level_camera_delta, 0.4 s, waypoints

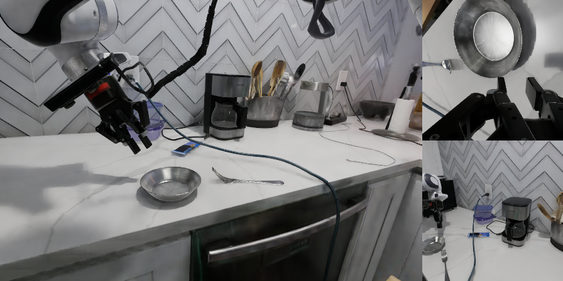R -156 180 490, 54 84 -4, -83 54 13, 26. Camera 269, 2 31 95, 100 -5 0

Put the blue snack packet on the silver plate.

R556481639511516535499
